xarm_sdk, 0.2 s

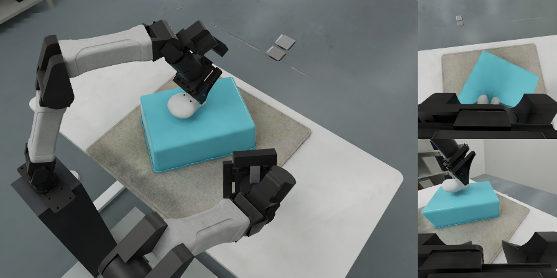R 351 -172 97, 58 69 -44, 76 -65 -1, 74. L 431 82 144, 47 -5 -88, -7 -100 2, 48. Camera -45 -425 932, 41 40 -82, 69 -72 0
right.set_servo_cartesian([351.0, -171.5, 97.2, -178.2, -64.1, 47.7])
right.set_gripper_position(850)
left.set_servo_cartesian([430.8, 81.9, 143.5, 178.8, -28.3, -3.3])
left.set_gripper_position(547)

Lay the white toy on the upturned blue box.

right.set_servo_cartesian([351.0, -171.6, 97.2, -178.2, -64.0, 47.6])
left.set_servo_cartesian([441.4, 79.7, 141.5, 180.0, -28.7, -0.3])
left.set_gripper_position(47)
